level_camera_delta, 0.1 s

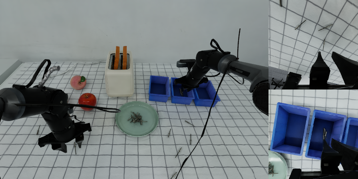R 254 455 514, -2 94 33, 100 -1 9, 19. L -198 465 228, -1 100 -3, 92 2 40, 38. Camera 513, 1 67 74, 100 -2 0

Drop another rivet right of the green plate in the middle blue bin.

R503469452490479495503 L500500500500500500501
